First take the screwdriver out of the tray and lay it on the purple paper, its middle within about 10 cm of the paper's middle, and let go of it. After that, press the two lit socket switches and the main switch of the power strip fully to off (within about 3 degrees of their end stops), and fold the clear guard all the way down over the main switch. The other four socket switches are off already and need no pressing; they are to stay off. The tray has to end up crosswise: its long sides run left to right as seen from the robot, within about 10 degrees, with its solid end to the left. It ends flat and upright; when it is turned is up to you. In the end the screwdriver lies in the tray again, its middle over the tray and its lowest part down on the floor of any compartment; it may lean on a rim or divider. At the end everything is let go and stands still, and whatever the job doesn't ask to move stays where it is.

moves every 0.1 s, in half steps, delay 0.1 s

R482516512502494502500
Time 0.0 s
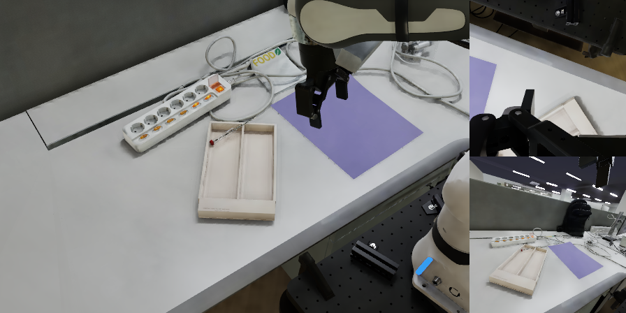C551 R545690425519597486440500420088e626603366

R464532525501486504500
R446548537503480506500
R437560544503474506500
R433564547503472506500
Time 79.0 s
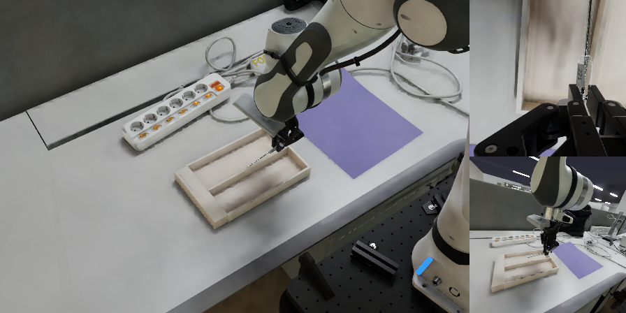C551 R526761466500600499436500576012e576609410

R469542459
R477538475500506498490
R484546484500506498490
R487546492
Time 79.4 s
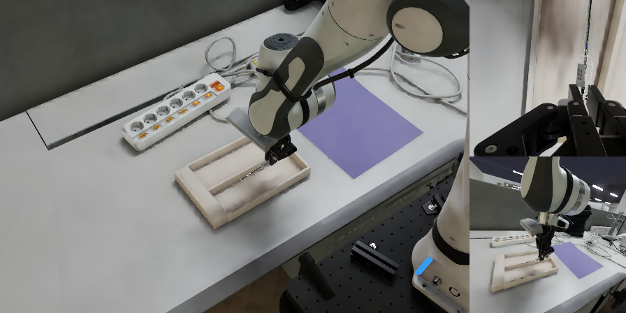C551 R523766460499600499436500577012e573611409

R488538500
R489536505
R489532509
R486528510
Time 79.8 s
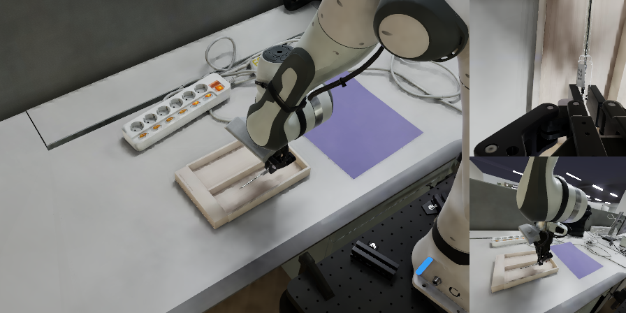C551 R523772458500600500437500578012e569613410

R486526510
R486524510
R486520510
R486520510
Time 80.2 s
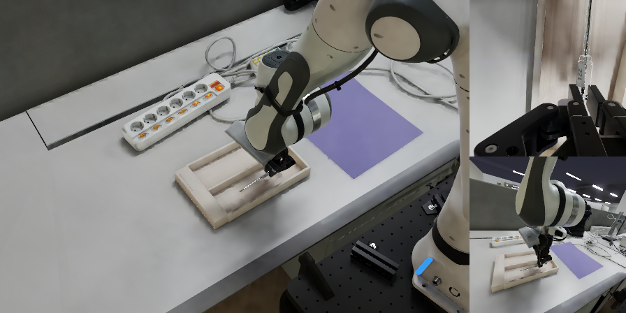C551 R523774459500600500438500578012e567615412

R487520508
R487518508
R487514508
R487510508
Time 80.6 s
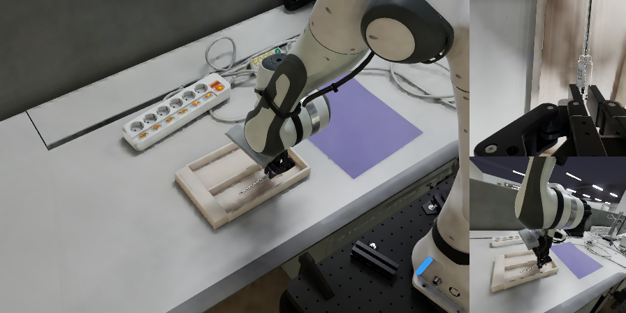C551 R523776459500600500438500578012e566616412

R486508510
R487508508500500500521
R489508509500500500521
R493506505500500500521
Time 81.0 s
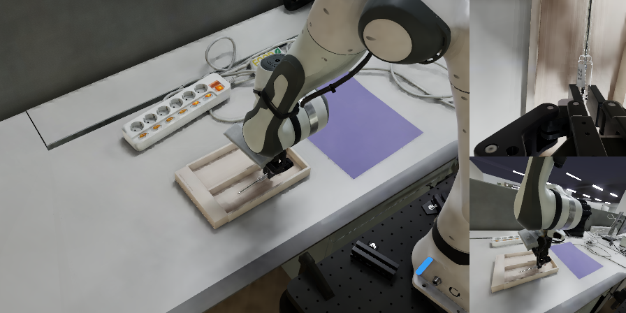C551 R522777459500600500438500578017e565617413

R498506502500500500513
hold
hold
hold
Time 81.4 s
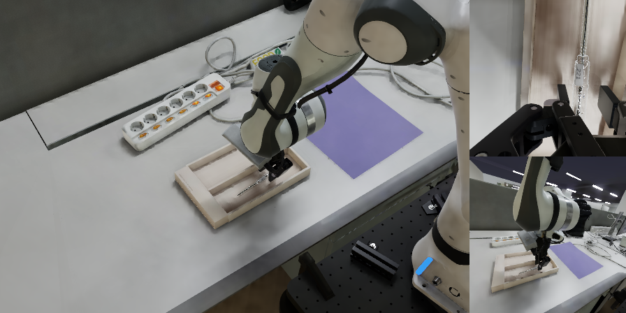C551 R521778460500600500438500578034e564618413

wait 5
R502496498
R502496498
R502496498
R502496498
R502496498
R502468498
R502440498
R502406498
R507380493
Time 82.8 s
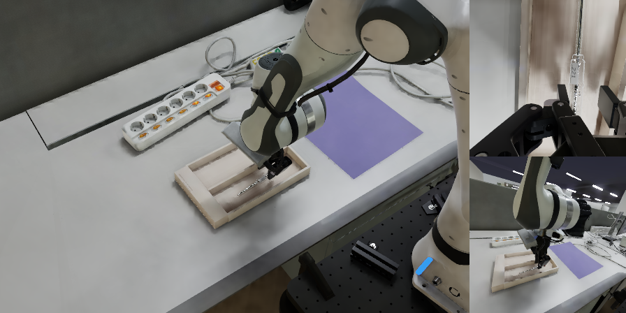C551 R520775461499600501437499578034e566616413

R510356485498500498540
R513346478499502496540
R516362474498504498540
R517382476498504498540
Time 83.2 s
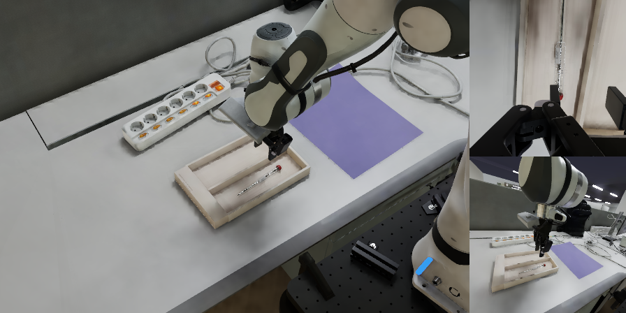C551 R519757463499600501436499577053e577608407

R519426478498504498528
R521464483499502496516
R518490486501502494500
R516500488501502492500
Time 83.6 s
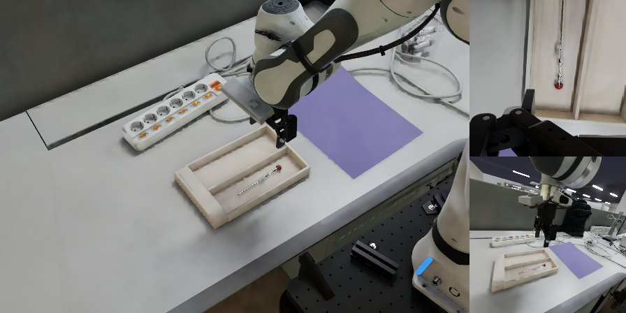C551 R519745461497600499437499577087e588603403

R513502492501502492500
R511500493501504494500
R507498495501504496500
R505498497
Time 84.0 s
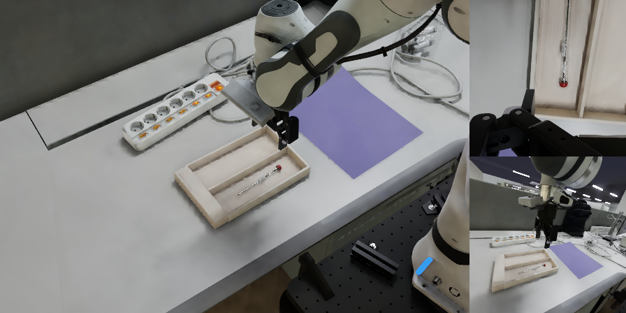C551 R520745460499600499437500577087e588603403

R505496497
R502496498
R502496498
R500496498
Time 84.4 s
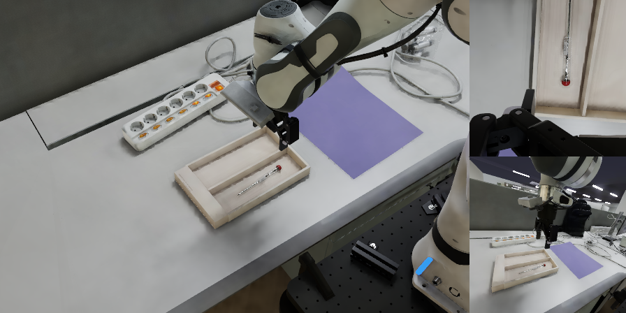C551 R521745460500600500438500578087e588603403

R500496498
R500496498
hold
hold
hold
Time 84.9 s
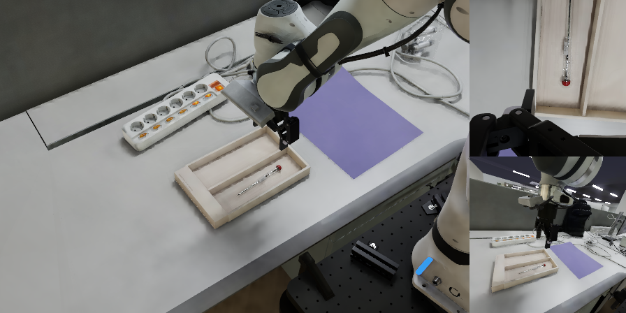C551 R521745460500600500438500578087e589603403

hold
hold
hold
hold
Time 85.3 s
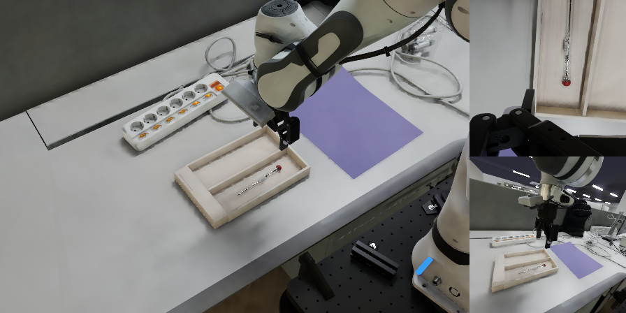C551 R521745460500600499438500578087e589602402

hold
hold
hold
hold
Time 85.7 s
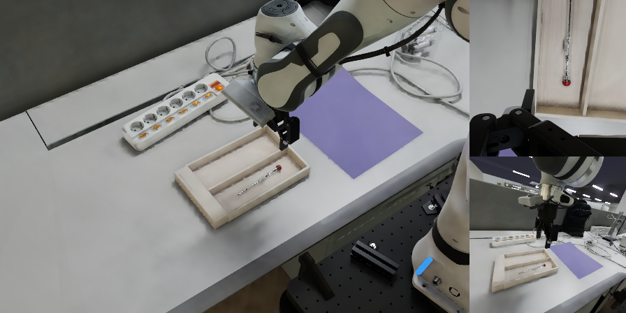C551 R521745460500600499438500578087e589602402

hold
hold
hold
hold
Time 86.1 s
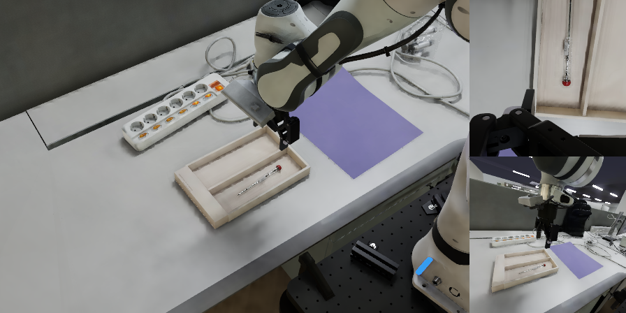C551 R521745460500600499438500578087e589602402

done
